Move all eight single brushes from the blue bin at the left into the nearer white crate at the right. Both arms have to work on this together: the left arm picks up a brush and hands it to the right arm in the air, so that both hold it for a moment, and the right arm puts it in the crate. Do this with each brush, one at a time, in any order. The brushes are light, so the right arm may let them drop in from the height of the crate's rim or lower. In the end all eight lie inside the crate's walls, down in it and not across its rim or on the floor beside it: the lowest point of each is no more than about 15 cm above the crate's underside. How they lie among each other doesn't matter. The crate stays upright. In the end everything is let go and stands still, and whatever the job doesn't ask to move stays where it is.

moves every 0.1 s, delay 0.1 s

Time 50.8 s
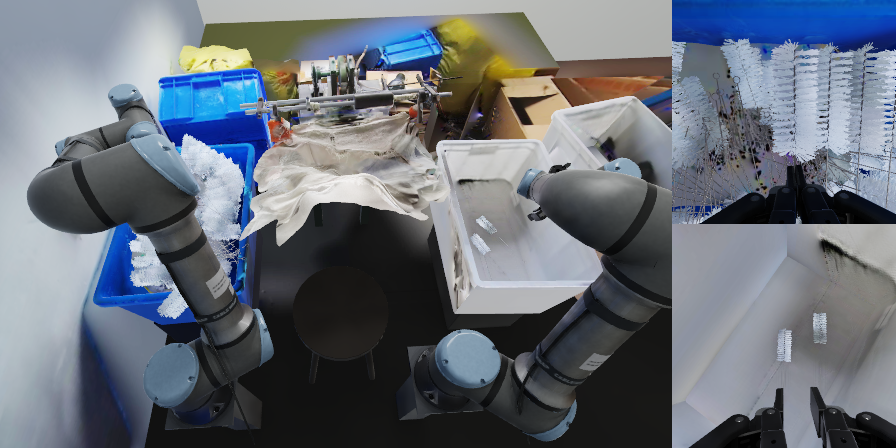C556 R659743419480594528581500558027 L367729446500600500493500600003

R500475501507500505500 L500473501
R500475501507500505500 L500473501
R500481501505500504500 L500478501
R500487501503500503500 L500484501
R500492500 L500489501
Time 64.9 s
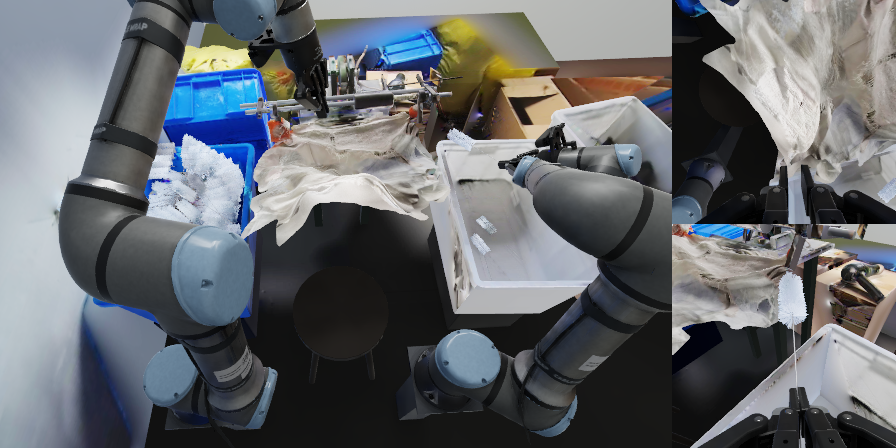C556 R631713439443561555572503570004 L495636410525596493528500596015

R580549453507512503497
R572545452507512503497
R563540454506511502497
R549532461505509502497
R532522473504506501497
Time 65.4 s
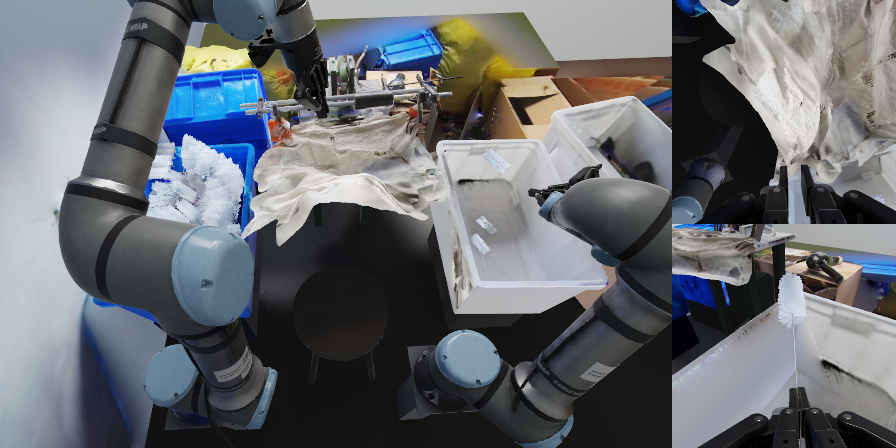C556 R654727425449555566580501560004 L495636410525596493528500596015

R519513483502503501497
R509507491
R504504496
R502502498
hold
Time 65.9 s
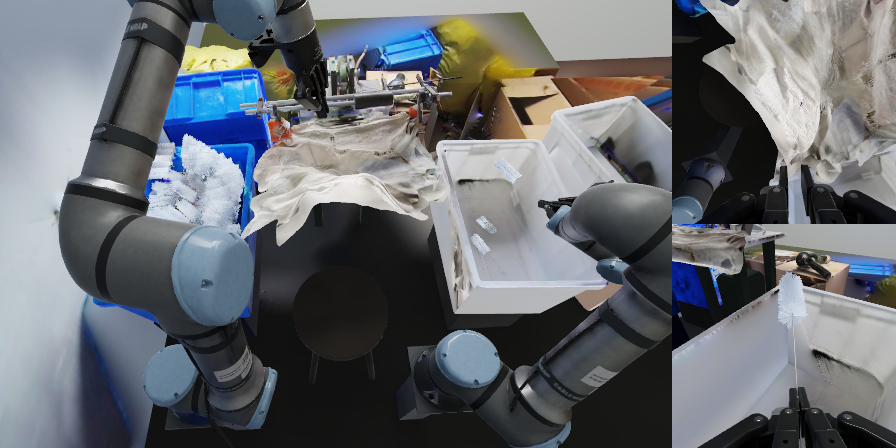C556 R658730421451553569581500558004 L495636410525596493528500596015

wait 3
L493506509500499501500
L471524534501497502500
L436551568502494505500
L391583601503490507500
L402574587503491506500
L423557564502493505500
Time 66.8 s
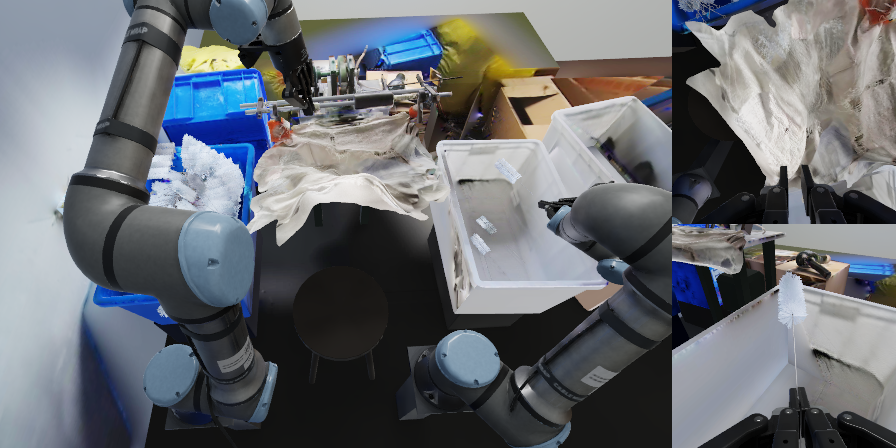C556 R658730421451553569581500558004 L480648428522598496523499597015

L392576570502491506500
L415559551501493505500
L364591565502490508500
L389574549501492506500
L414557535501494505500
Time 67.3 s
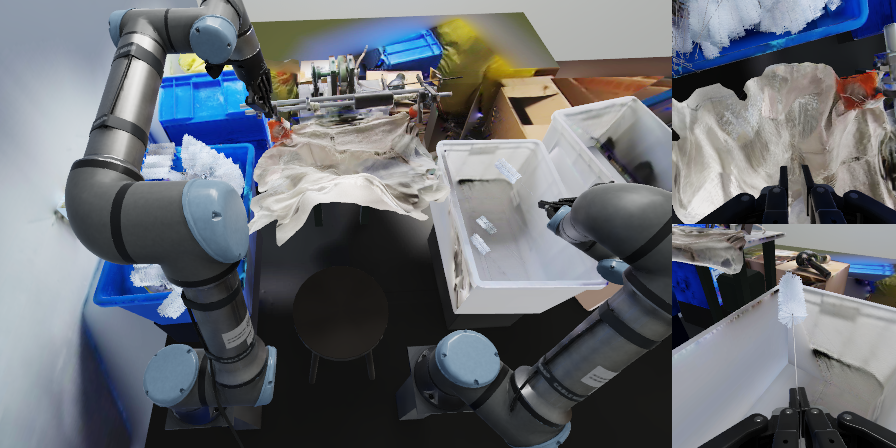C556 R658730421451553569581500558004 L450669448516599500514498599015

L376580534500491507500
L402563524500493505500
L354593522499490508500
L383574513499492506500
L411556507499494505500
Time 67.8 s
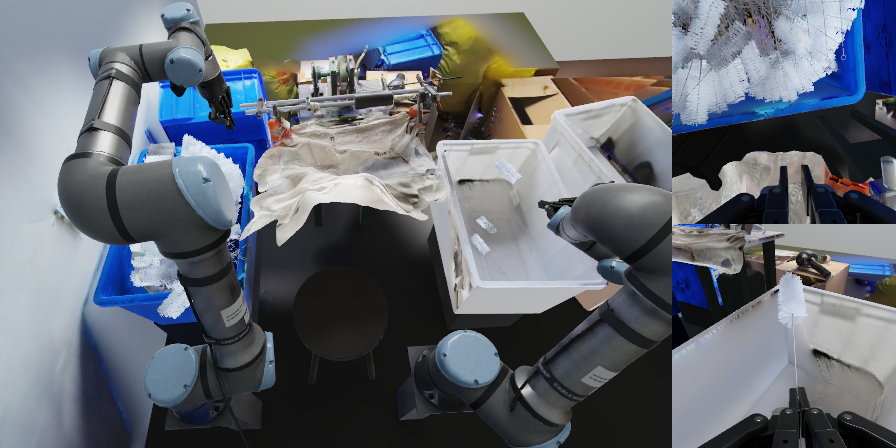C556 R658730421451553569581500558004 L416691458509600502506498600015

L388571498499492506500
L414555496499494504500
L386573487498492506500
L412557487499494504500
L406561481498493505500
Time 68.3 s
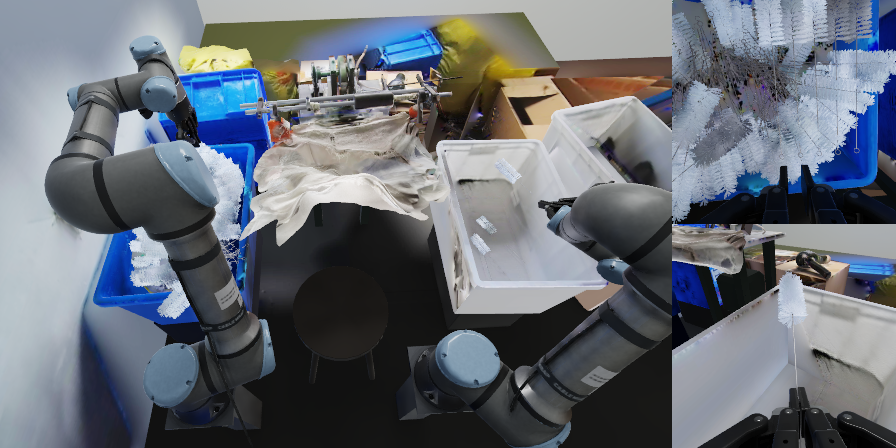C556 R658730421451553569581500558004 L386710458504600501499499600015

L422552481498494504500
L443538484499496503500
L463525489499497502500
L480514493
L490508496
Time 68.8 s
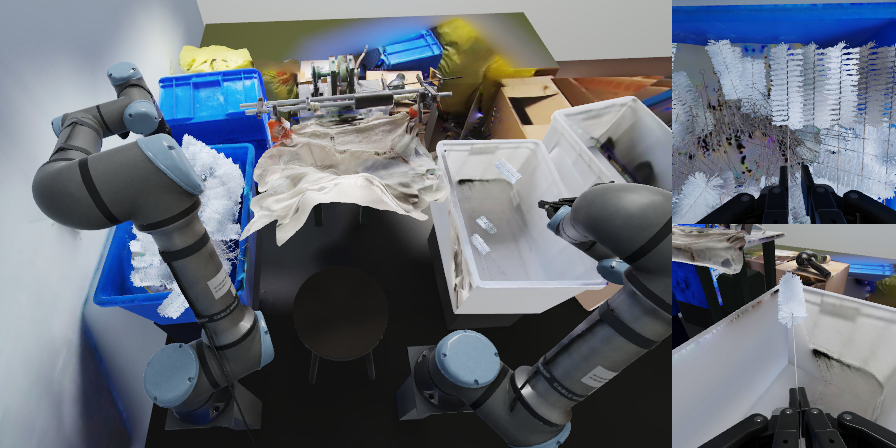C556 R658730421451553569581500558004 L368721454500600501494499600015

L495505497
L497503498
L498502499
hold
hold
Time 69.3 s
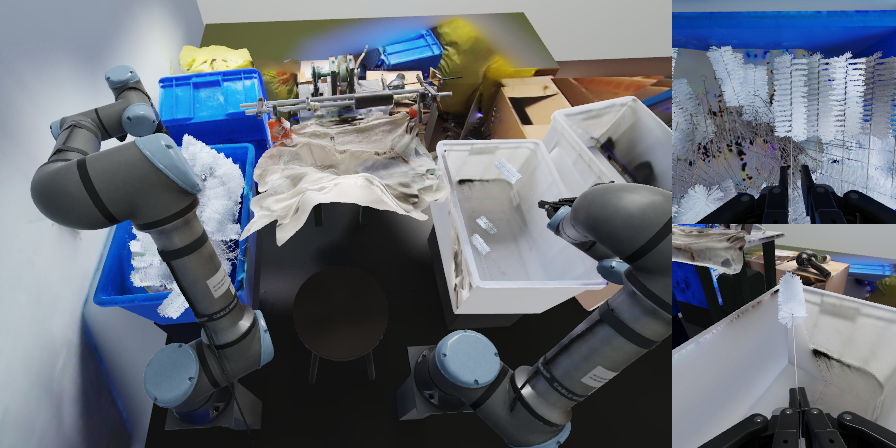C556 R658730421451553569581500558004 L366723454500600500493500600015

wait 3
R500506500495500496497 L500504500
R500512499491500492497 L500508500
R500517499486500489497 L500512500
R500519499483500487497 L501515499
R501521499481500486497 L501517499
R501521499481500485497 L501517499
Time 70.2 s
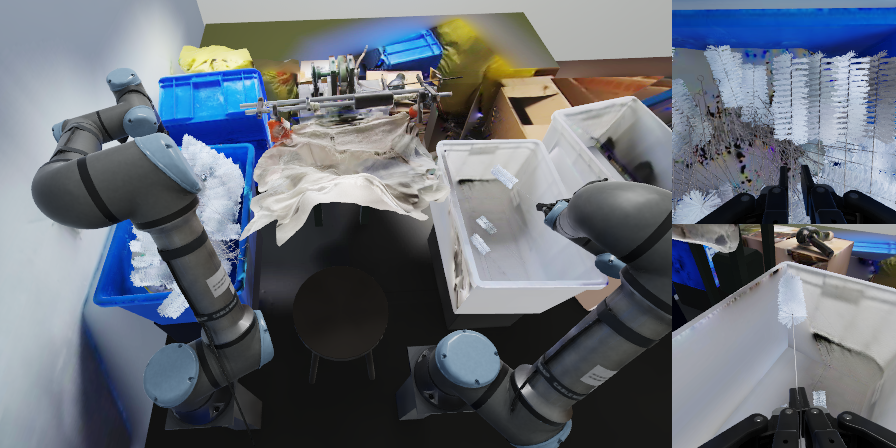C556 R658735420456566561581500558004 L366725454500600500493500600015

R501521499480500484497 L501518500
R502520499480500484497 L500518500
R502520499480500484497 L500518500
R502520499480500484497 L500517500
R502520499480500484497 L501515500
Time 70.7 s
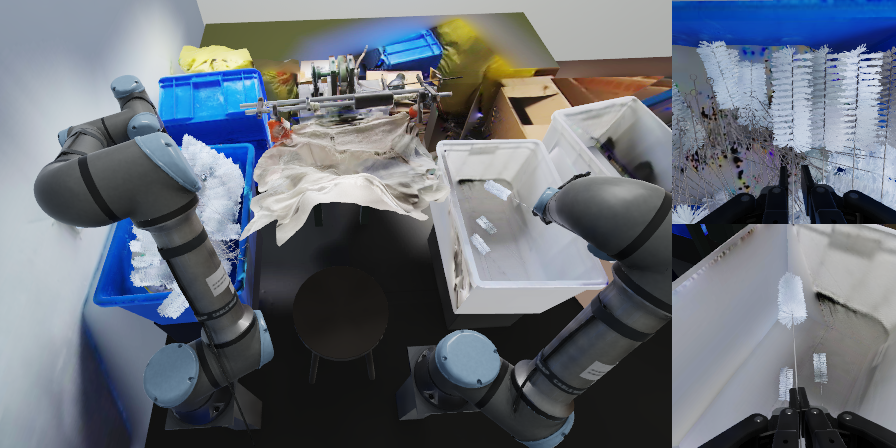C556 R658742420467583545581501558004 L366730454500600500493500600015

R502521500480500484497 L501513499
R502520500480500484497 L501510499500500500485
R502520500481500484497 L501508499500500500485
R501514500485500488497 L501505500500500500485
R501509500490500492497 L500503500
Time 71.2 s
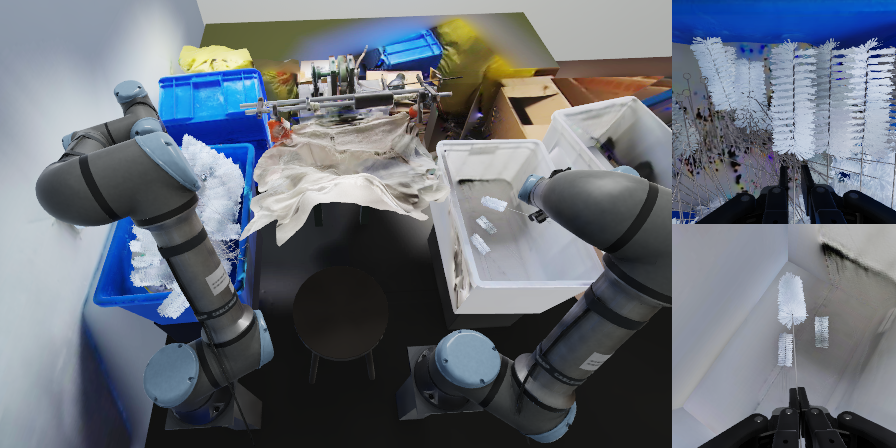C556 R659749419481595526582500558004 L366734454500600500493500600003

R500504500495500495523
R500502501497500498523
R500495501501499500523 L501499500
R500489501503499502523 L501496499
R500483501505499503514 L501490499
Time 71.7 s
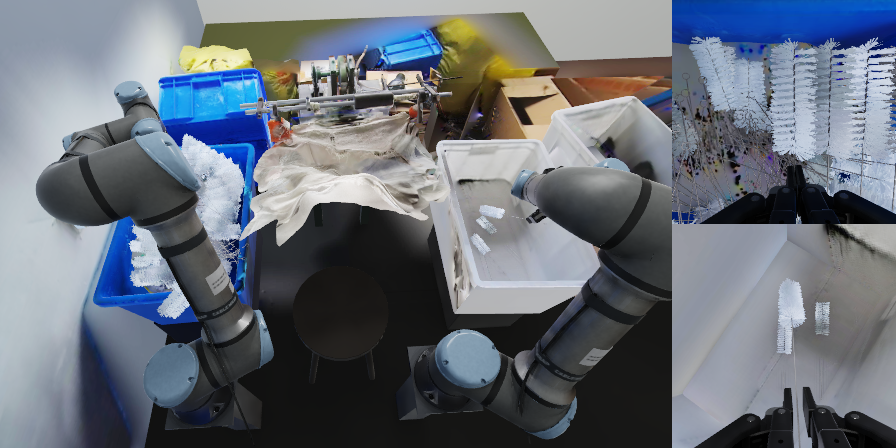C556 R659750419485596521581500558027 L366734454500600500493500600003

R500478501506500504500 L501484499
R500476501506500504500 L500479500
R500476501507500505500 L500475501
R500475501507500505500 L500474501
R501475501507500505500 L500473501
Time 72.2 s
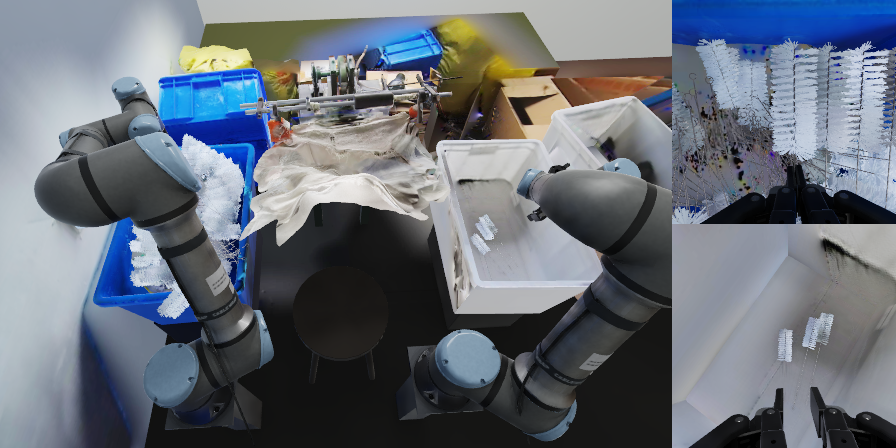C556 R658744419480594527581500558027 L366729454500600500493500600003

R501475501507500505500 L500473501
R501475501507500505500 L500473500
R500480501505500504500 L500479500
R500485501504500502500 L500485500
R500490501 L500490500
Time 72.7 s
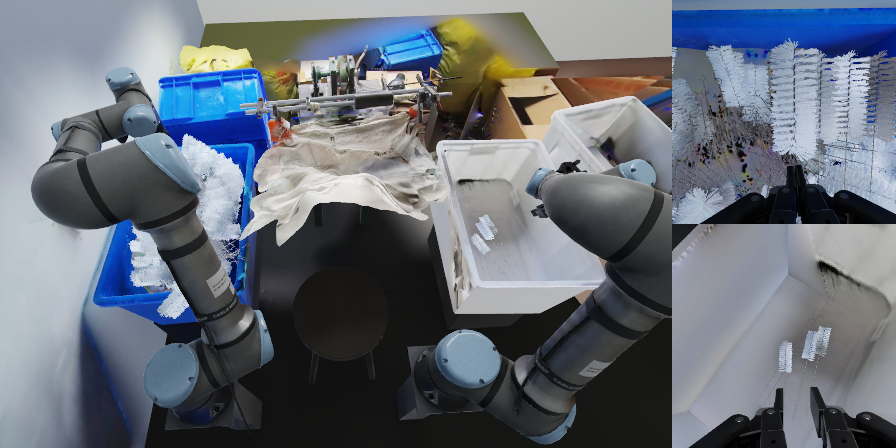C556 R658737419476591533581500558027 L366723454500600500493500600003

R501494501 L500493500
R501496501 L500495501
R501497501 L500498501
R501498500
R501498500
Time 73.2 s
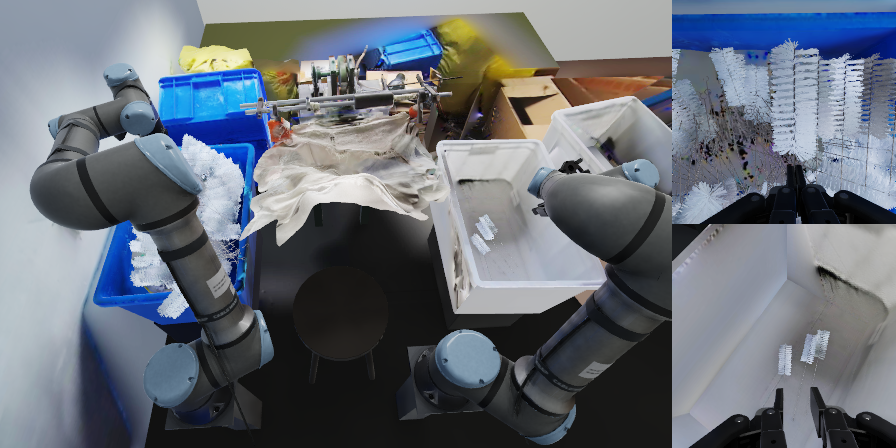C556 R659736420476591534581500558027 L366721454500600500493500600003

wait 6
L501502499
L501502499
hold
hold
hold
hold
R495497504
R481486514500498500500
R458470529501495501500
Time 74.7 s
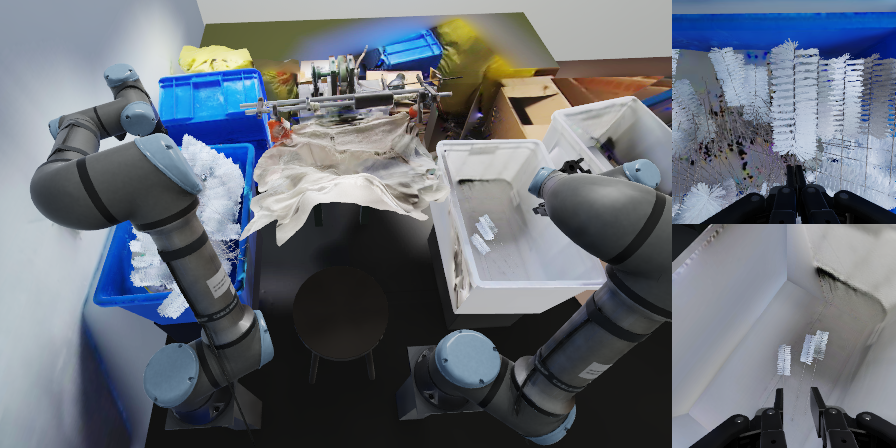C556 R658735420476591535581499558027 L366721454500600500493500600003

R430449544501491501500
R399428555502487501500
R412439546502489501500
R388425546503486501500
R415444532502490501500
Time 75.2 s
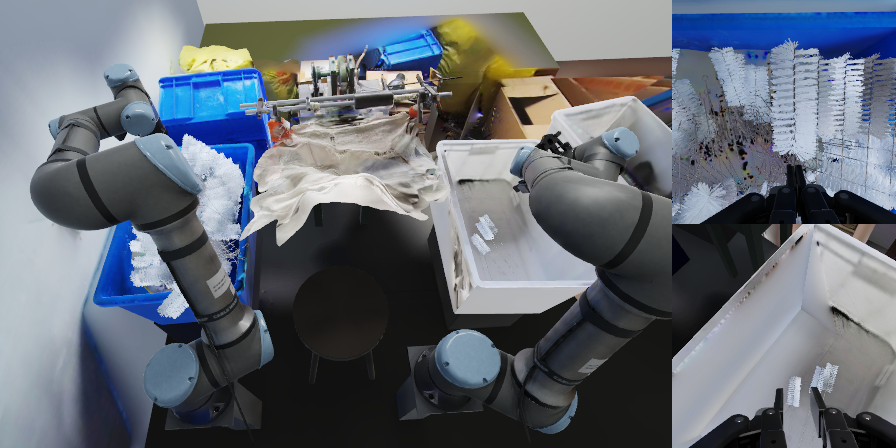C556 R636719434472590533575499566027 L366721454500600500493500600003

R386427531503487501500
R411443521502490501500
R379424517503486502500
R406440510502489502500
R374421502502485503500
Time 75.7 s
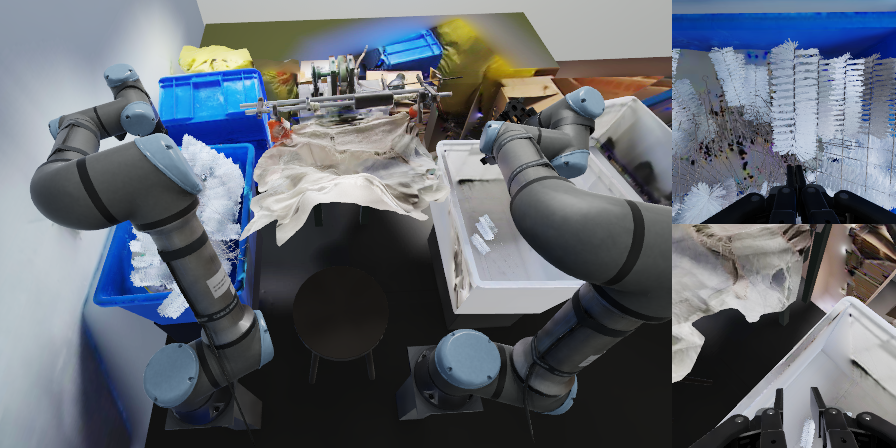C556 R605699443466589532566498575027 L366721454500600500493500600003

R402439498502489502500
R374421485502485503500
R403439485502489502500
R379423468502485503500
R408441472501489503500
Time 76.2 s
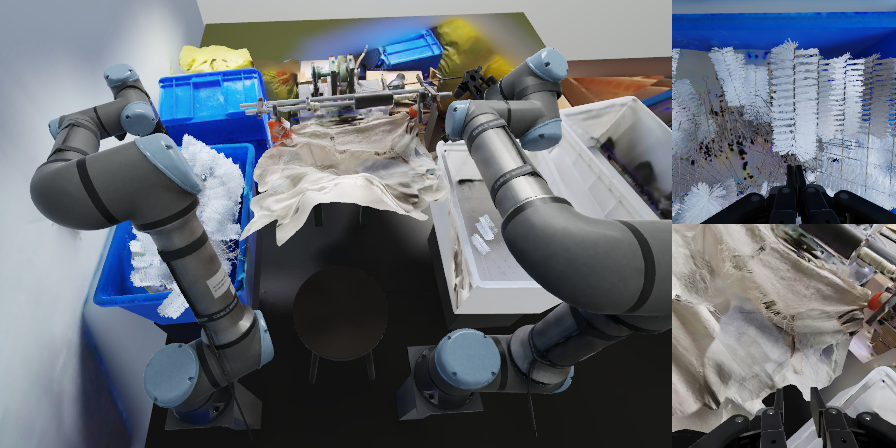C556 R572678442460587529555498583027 L366721454500600500493500600003

R390427454501486504500
R417444462501489503500
R404433445501486504500
R399426430501485505500
R419440441501487504500
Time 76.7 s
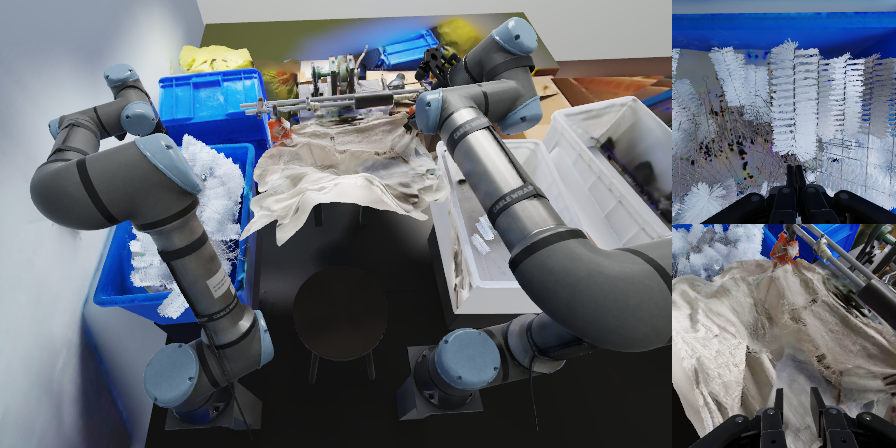C556 R542659430453585524544498590027 L366721454500600500493500600003

R422439432500487504500
R432443431500487504500
R441449433500488504500
R455459444500491503500
R470472461500494502500
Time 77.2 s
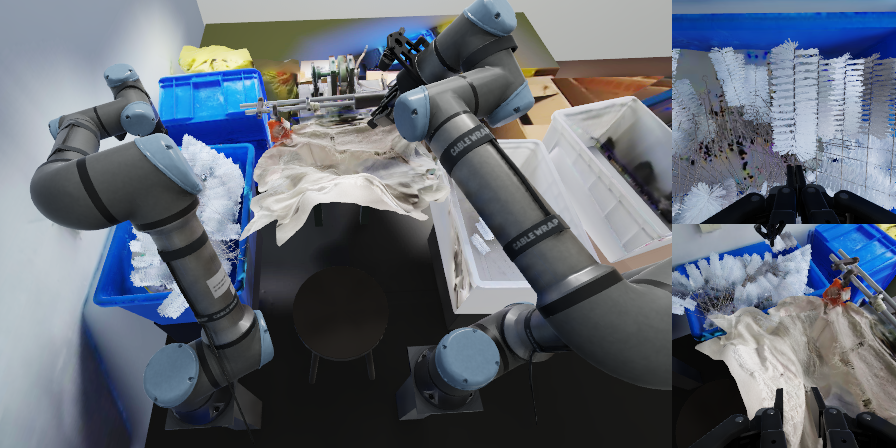C556 R519641410447583518531499595027 L366721454500600500493500600003

R483484476500496501500
R491492488
R496496494
R498498497
hold
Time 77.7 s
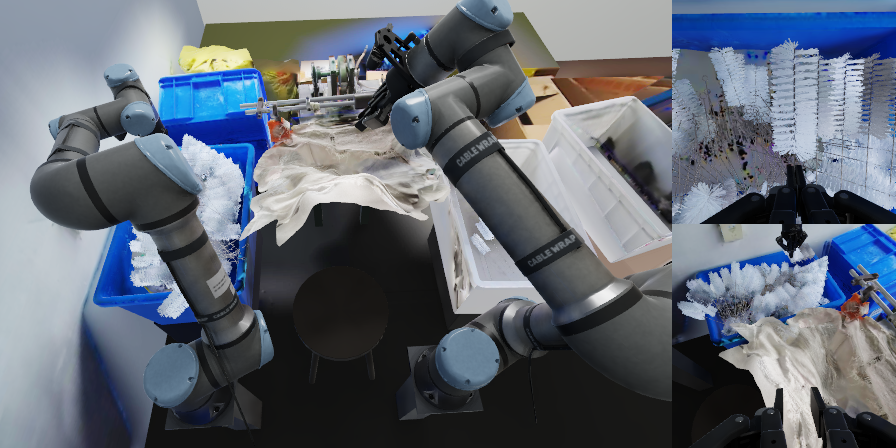C556 R515637405445582516528500596027 L366721454500600500493500600003

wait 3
L511494503500501499497
L542478510501503498497
L590453516502507495497
L645424517502510493497
L629431513502509494497
L598447507501507495497
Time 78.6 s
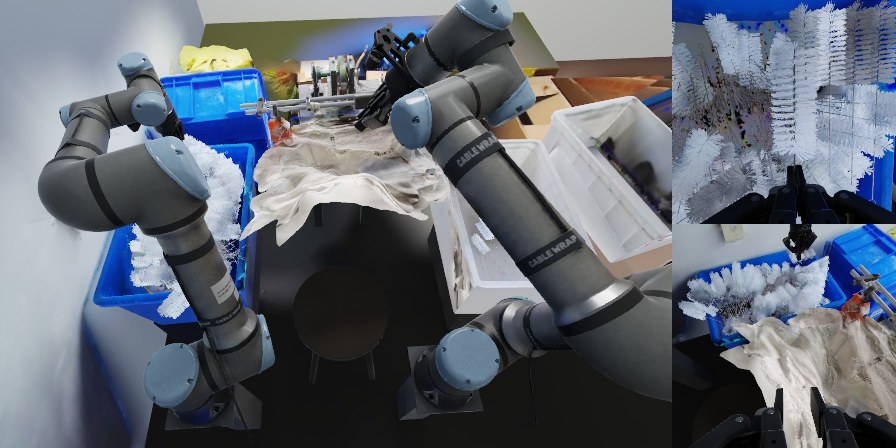C556 R515637404445582516528500596027 L389710457504600501499499600003

L627433496501509494497
L599448494501507495497
L650421478501510492497
L620436478501508494497
L592451481501506495497
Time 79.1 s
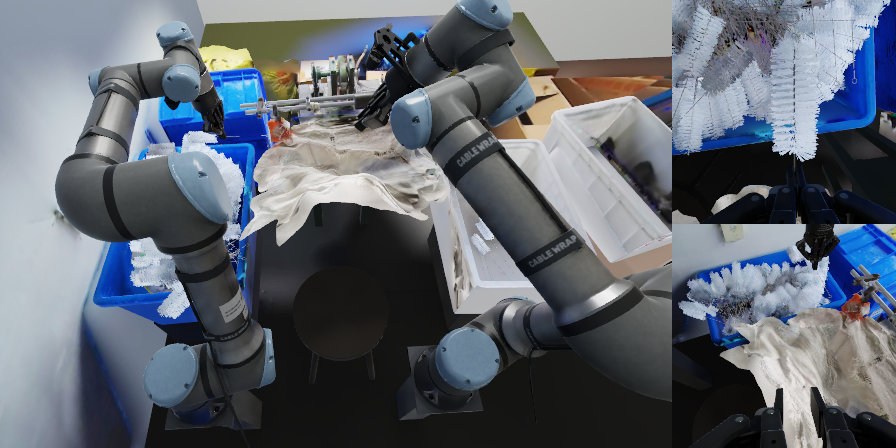C556 R515637404445582516528500596027 L425691455511599501508498600003

L624432460500509493497
L597447466500507495497
L638423438498510492497
L608438447499508494497
L580453458499506495497
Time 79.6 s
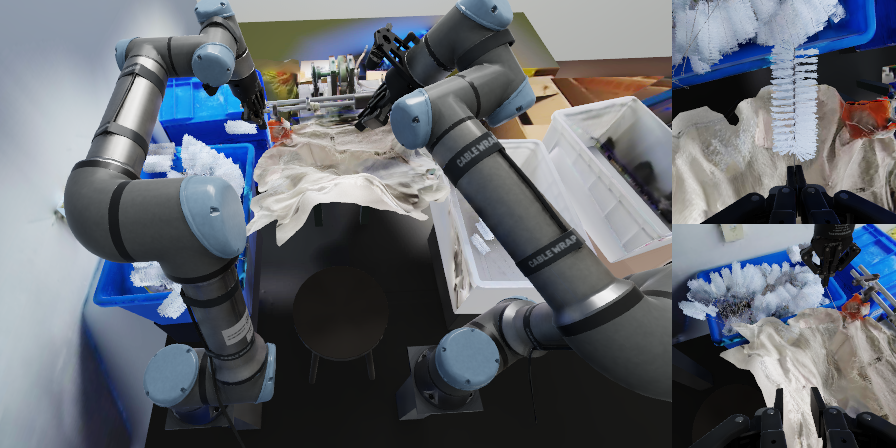C556 R515637404445582516528500596027 L459673442517599499516498599003

L597442437498508494497
L609432417497509493497
L593442426497508494497
L590441419497508494497
L569453432498507496497
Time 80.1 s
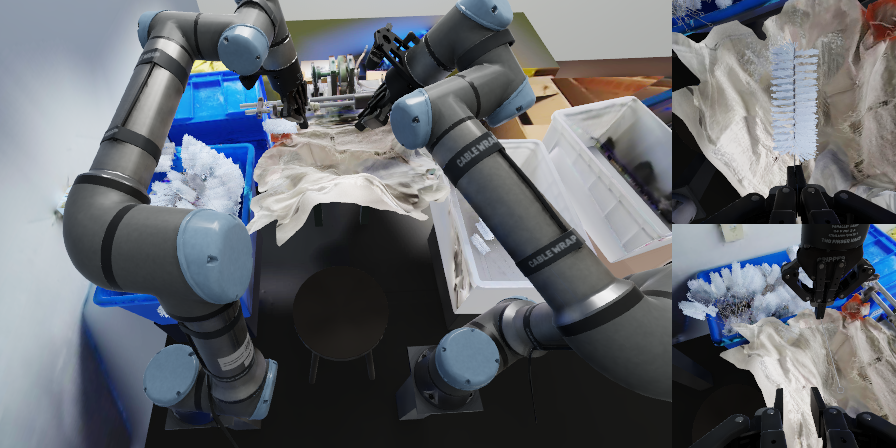C556 R515637404445582516528500596027 L487656422523597495524499597003

L547467450498505497497
L529478468499503498497
L515488482
L507493491
L504496495
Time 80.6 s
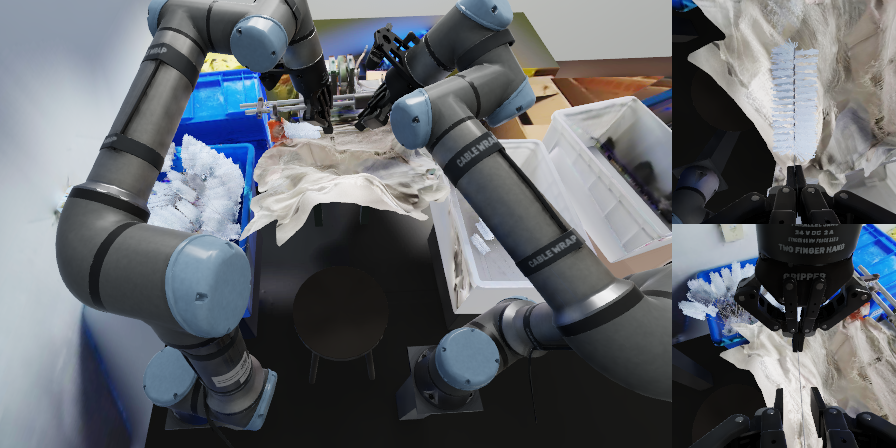C556 R515637404445582516528500596027 L498648410525597492528500596003

L502497497
L501498498
L501498498
L500498499
L500499499
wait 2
L498494499
L497489499
L495484499
L494480499
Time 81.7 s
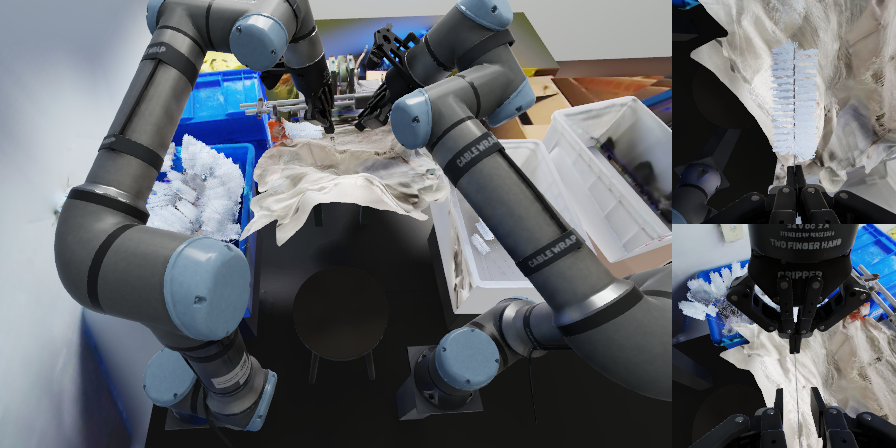C556 R515637404445582516528500596027 L499646409525597493528500596003

L494482500
L495485501
L497491501
L498495501
L499498501
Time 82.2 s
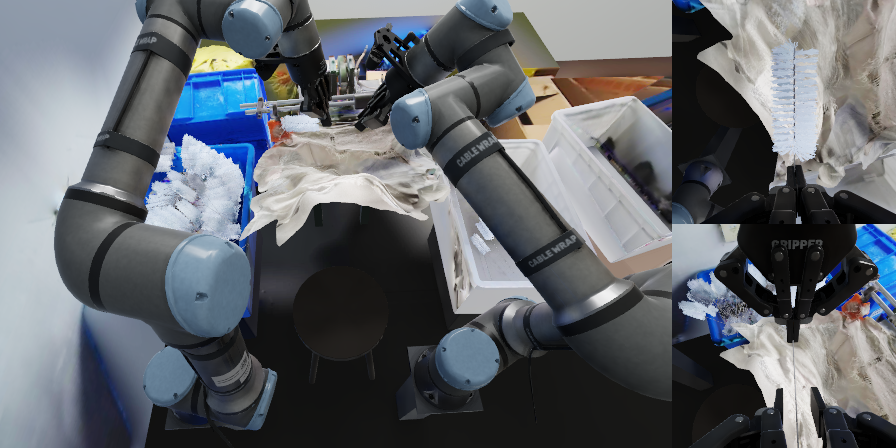C556 R515637404445582516528500596027 L497641409525596493528500596003

hold
hold
L499501502
hold
hold
hold
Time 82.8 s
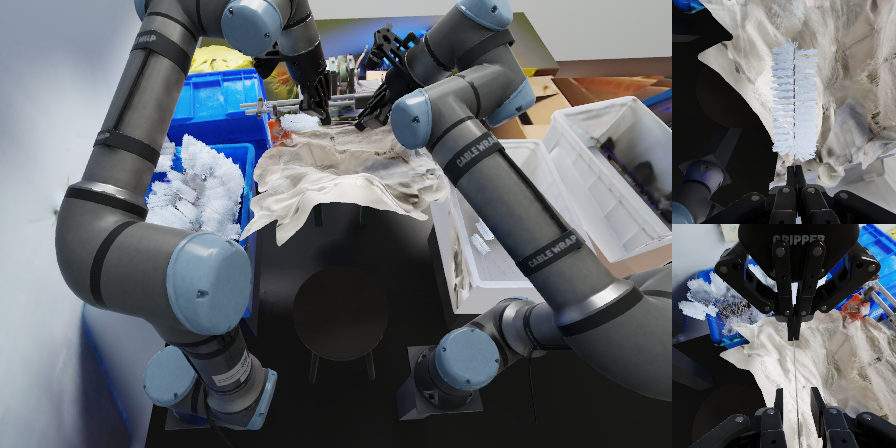C556 R515637404445582516528500596027 L497641409525596493528500596003

hold
hold
R500501500500500500474
R499501501500500500474
R499501501500500500474
hold
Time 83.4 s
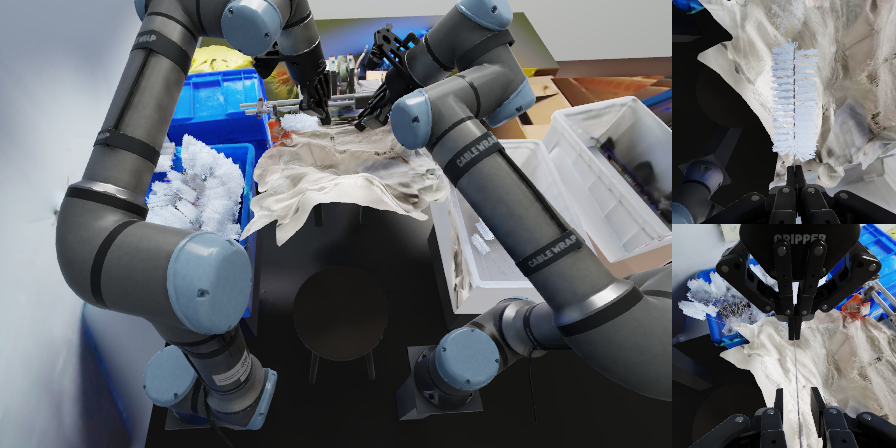C556 R515637405445582516528500596016 L497641409525596493528500596003

R499500500500500500485
hold
hold
L500499499500500500514
L500499499500500500512
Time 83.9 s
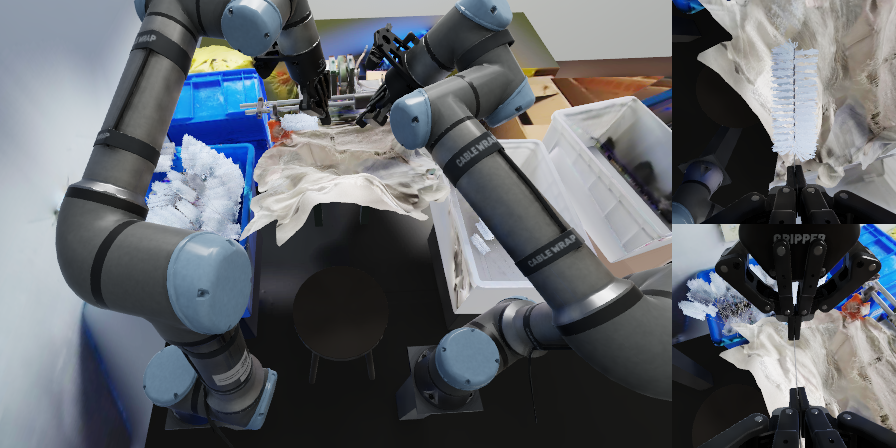C556 R515637405445582516528500596004 L497641409525596493528500596003

L498493500500500500512
L497488500500500500512
L496482501
L495480501
L496484501
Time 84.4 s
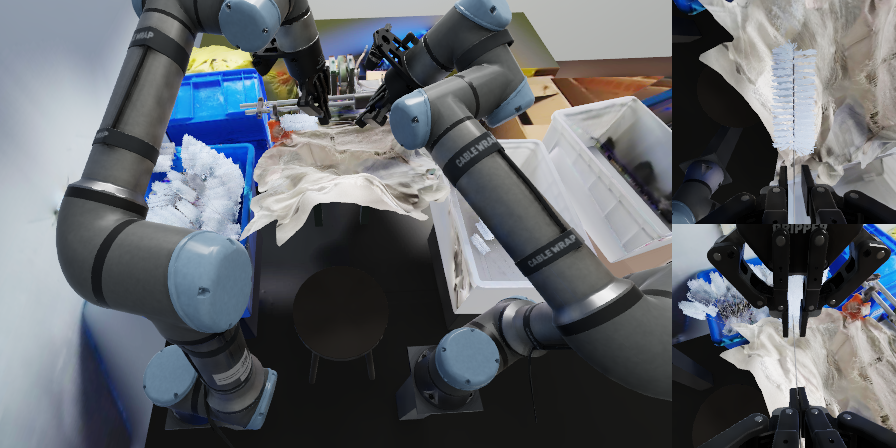C556 R515637405445582516528500596004 L496638409525597493528500596015

L497488501
L498493501
L499496500
L499498500
hold
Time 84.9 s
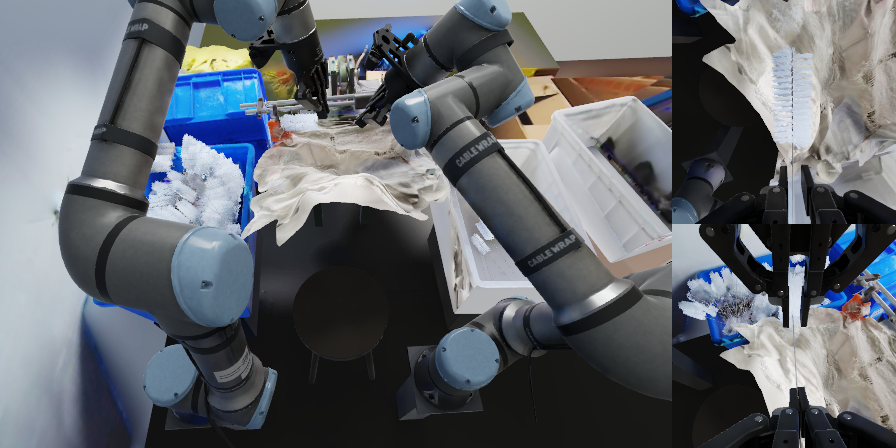C556 R515637405445582516528500596004 L496636410525596493528500596015

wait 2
R502502504
R507508514500502501497
R516518529499504502497
R527532547499506503497
R543546564498509504497
R562560578498511506497
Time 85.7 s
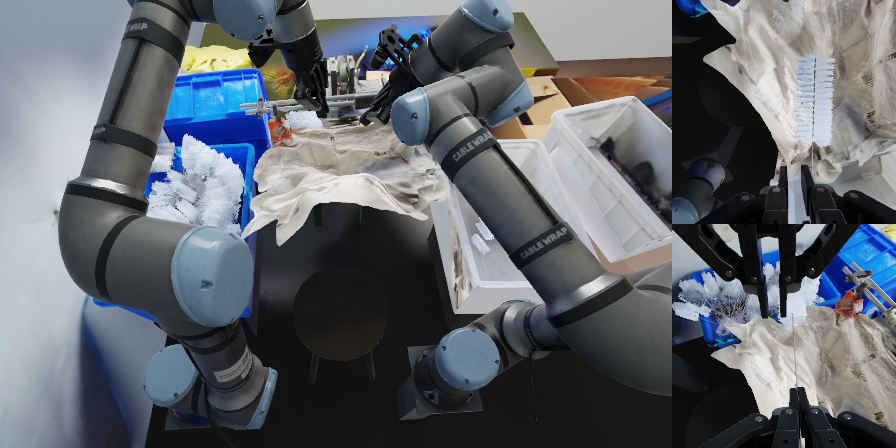C556 R519642412445581518532500595004 L495635410525596493528500596015

R584572588499513507497
R571559569499510506497
R590568570500512507497
R610577567501514508497
R592564552501511507497
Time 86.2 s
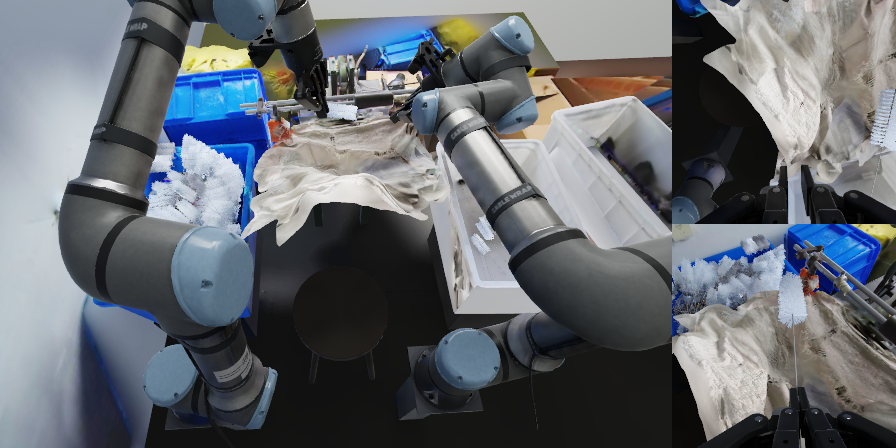C556 R543661435442578524543504590004 L495635410525596493528500596015

R615575549502514508497
R588556533502510506497
R613569529503513507497
R587553519503510506497
R613567513504513507497
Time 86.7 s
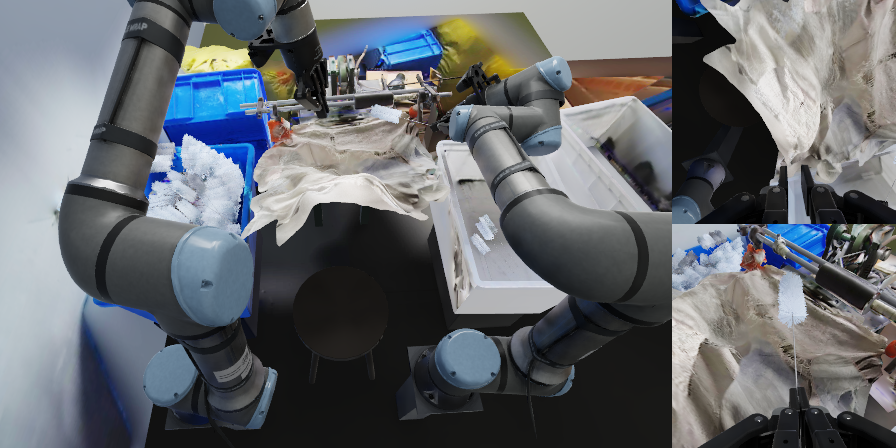C556 R574681447440573534554505584004 L495635410525596493528500596015

R588552507503510506497
R613565498505513507497
R587550496504510505497
R609563485506513506497
R623571472508515507497
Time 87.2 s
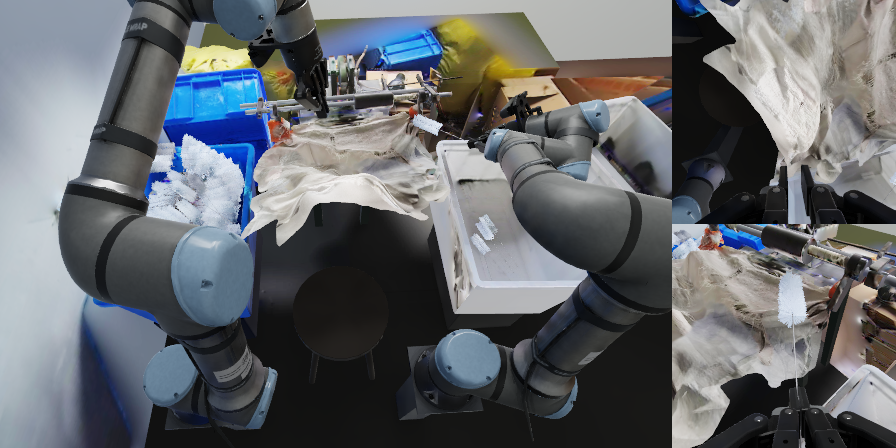C556 R604698447441567544563505577004 L495635410525596493528500596015

R601559474507513505497
R609563461508514506497
R607563452509515505497
R583550459507512504497
R581550453507512504497
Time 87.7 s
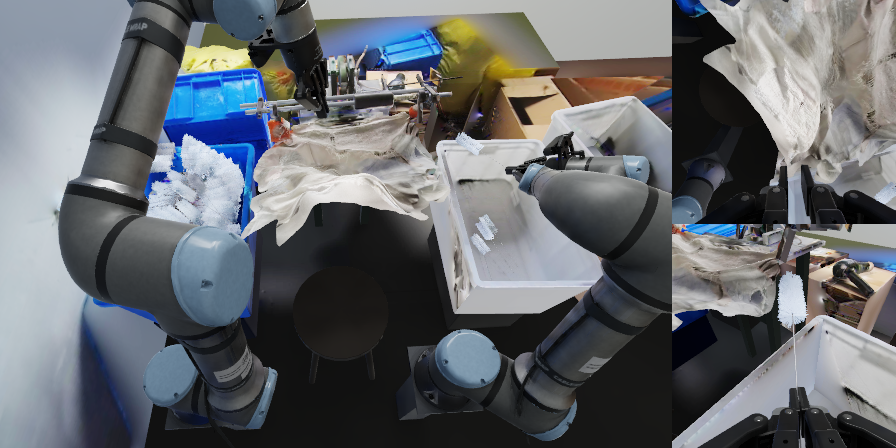C556 R637716436445559558574502567004 L495635410525596493528500596015

R572545452507511503497
R563541454506511503497
R549533462505509502497
R532522473504506502497
R519514484502503501497
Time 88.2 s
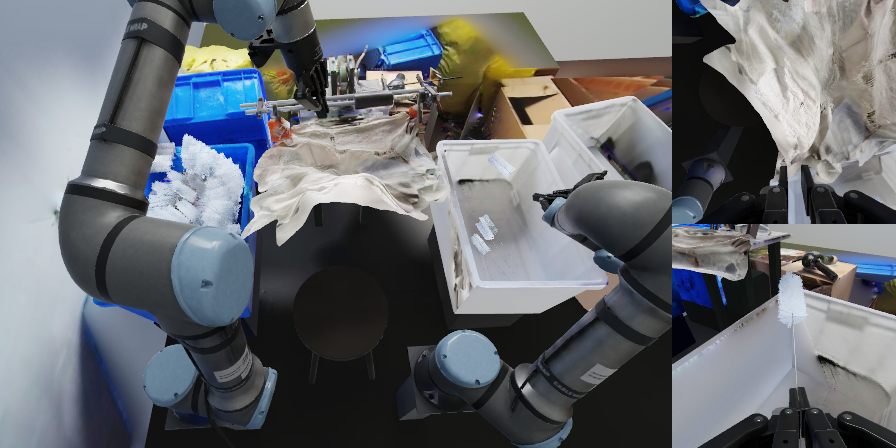C556 R656728423450554568581500559004 L495635410525596493528500596015

R509508491
R504504495
R502503498
R501502499
hold
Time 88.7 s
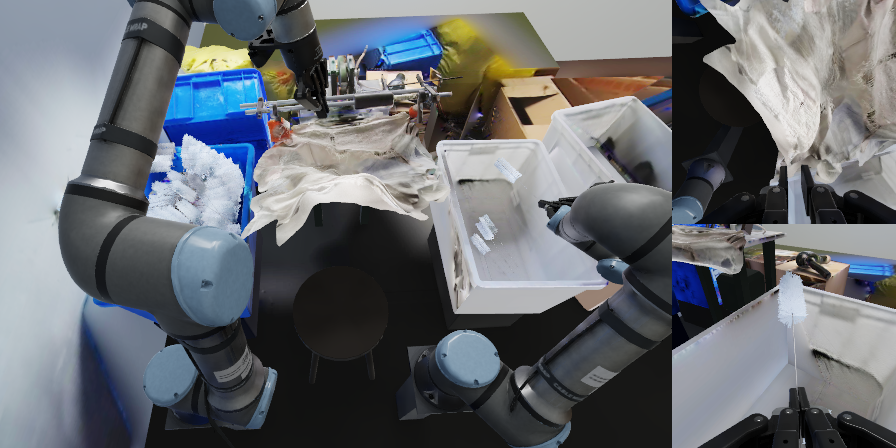C556 R658730421451553569581500558004 L495635410525596493528500596015

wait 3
L493506510500499501500
L472523535501497502500
L438549571502493504500
L394581606504490507500
L404572592503491506500
L425555568502493505500
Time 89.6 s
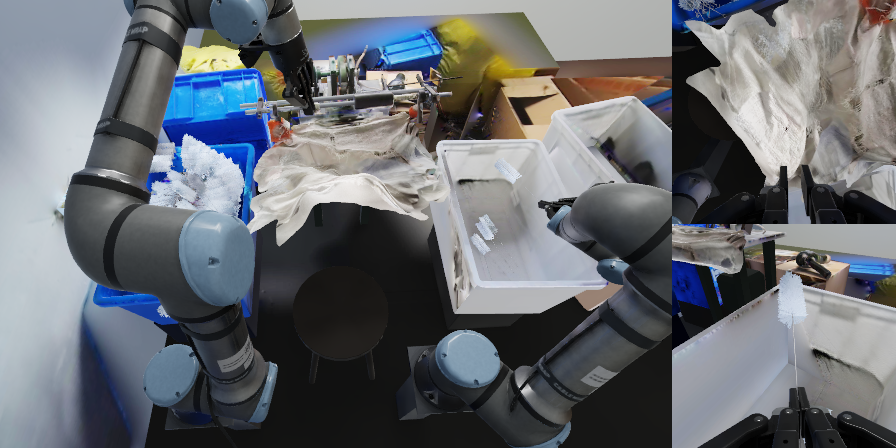C556 R658730421451553569581500558004 L480648428522597496522499597015

L394574576502491507500
L416558556501493505500
L365589573502490508500
L390572555501492506500
L415556540501494505500
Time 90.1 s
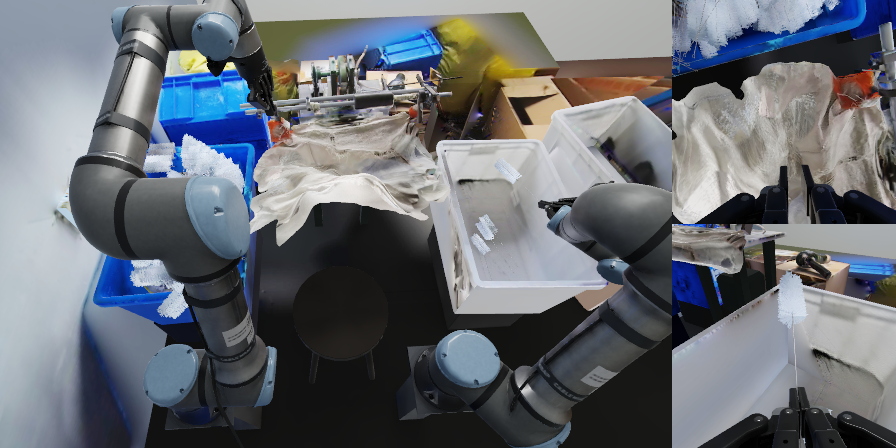C556 R658730421451553569581500558004 L451669450516599500514498599015

L377579542500491507500
L402562531500493505500
L353592531500489508500
L382574521500491506500
L411556513500494505500
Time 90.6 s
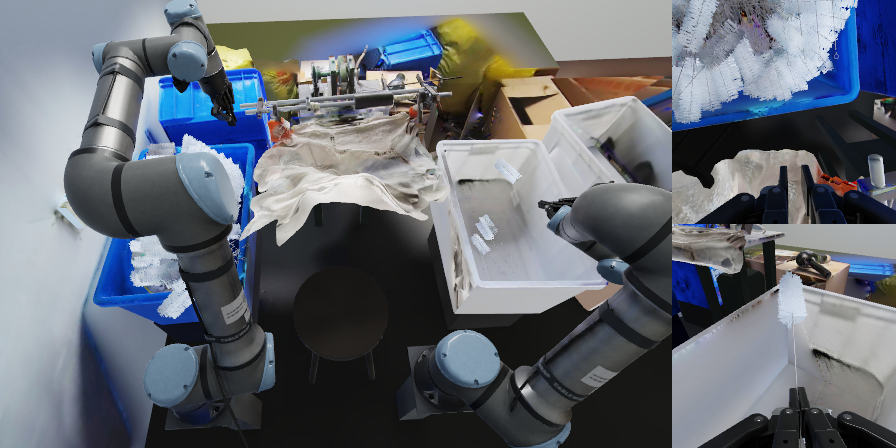C556 R658730421451553569581500558004 L417690462509600501505498600015

L386572506499492506500
L412555502499494504500
L383573495498492506500
L409557494499494504500
L403562488498493505500
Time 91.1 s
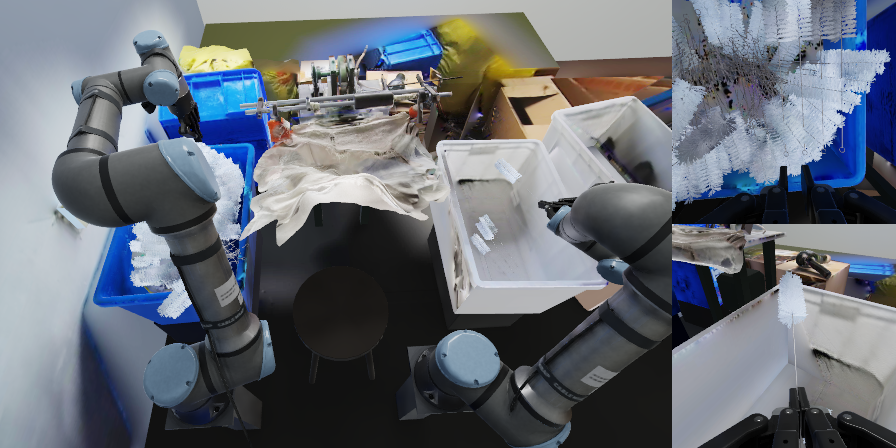C556 R658730421451553569581500558004 L386709464504600501498499600015

L418552486498494504500
L440539489499496503500
L461525492499497502500
L479514495
L490507497
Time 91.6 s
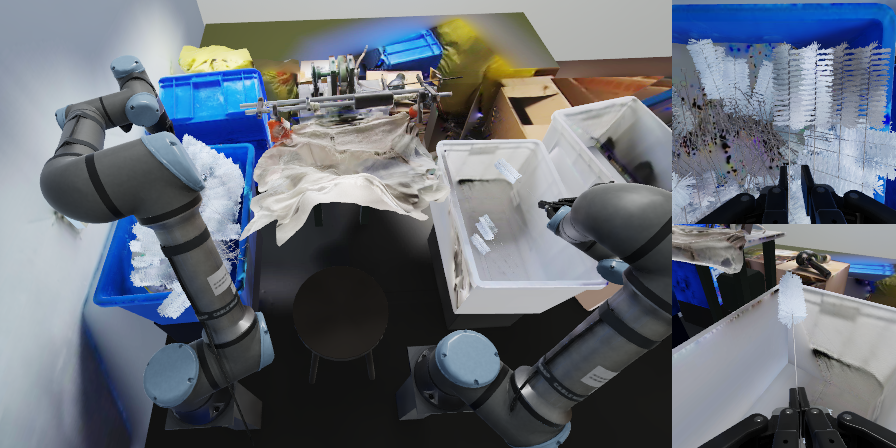C556 R658730421451553569581500558004 L367722462500600500493500600015

L495504499
L497502499
L498501500
L499501500
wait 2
R500506499495500496497 L499505500
R500512499491500493497 L499509499
